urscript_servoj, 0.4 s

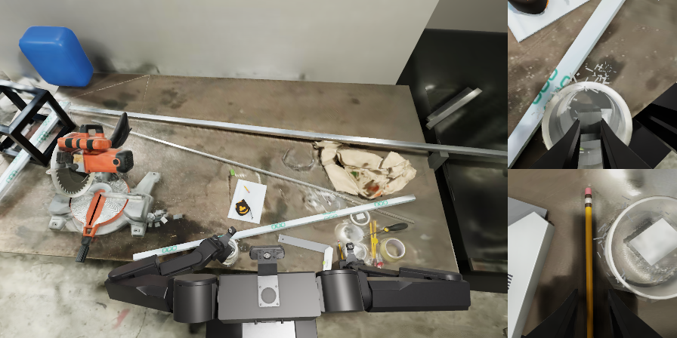R joints -3 76 70 -122 -79 -44 4, 189 -367 17, 43 1 -90, 5 -100 2, 30. L joints 21 -52 -67 131 39 26 -63, 252 148 97, 30 -30 -91, -71 -71 0, 19. Camera -134 36 1385, 52 -1 -86, -3 -100 -1
servoj([-0.0457, 1.3331, 1.2203, -2.1257, -1.3864, -0.7652, 0.0763]) # right
rq_move(179) # right
servoj([0.3643, -0.9058, -1.1753, 2.2927, 0.6736, 0.4549, -1.1052]) # left
rq_move(207) # left

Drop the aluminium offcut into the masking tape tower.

servoj([-0.0471, 1.3173, 1.2228, -2.1152, -1.3768, -0.7668, 0.0807]) # right
rq_move(177) # right
rq_move(255) # left
